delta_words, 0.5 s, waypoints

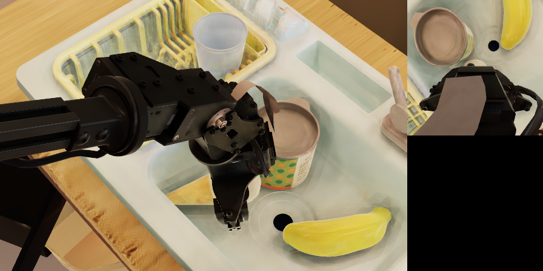R 23 497 299, 15 97 17, 12 16 -98, 41. Camera 528, 0 82 58, 100 0 0

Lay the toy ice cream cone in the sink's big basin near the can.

R down 4 near 1 tipnear 1 tipleft 1 close 13
